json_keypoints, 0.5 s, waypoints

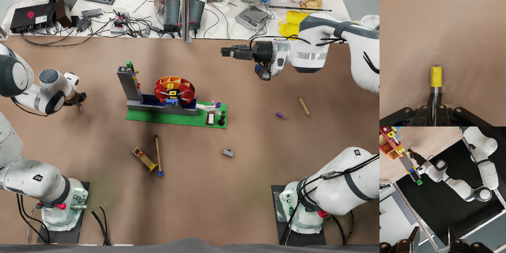R 444 -142 453, 0 100 -2, -84 1 54, 43. L 476 584 18, 24 11 -96, 44 -90 0, 7. Camera -186 -5 1092, 45 -1 -90, 1 -100 2
{"right": {"points": [444.7, -262.0, 456.2, 470.5, -142.3, 436.2, 417.8, -141.7, 470.3]}, "left": {"points": [446.8, 570.7, 133.4, 481.5, 572.2, 17.8, 469.6, 596.4, 17.7]}}

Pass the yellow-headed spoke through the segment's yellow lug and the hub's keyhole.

{"right": {"points": [444.5, -224.3, 455.0, 470.1, -104.6, 435.1, 417.7, -104.0, 469.2]}, "left": {"points": [446.9, 570.7, 148.5, 480.1, 575.4, 32.8, 471.2, 593.4, 32.7]}}
